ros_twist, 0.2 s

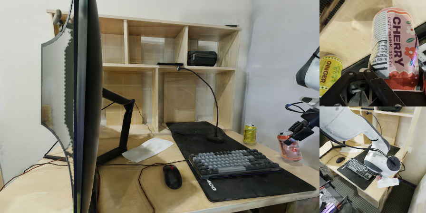R 476 -268 110, 37 37 -85, -69 72 1, 56. Camera 17 399 355, 97 -16 -16, -16 -99 1

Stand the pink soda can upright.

twist: {linear: {x: -0.001, y: 0.001, z: -0.011}, angular: {x: 0.43, y: -0.44, z: 0.02}}
gripper: {position: 0.015}
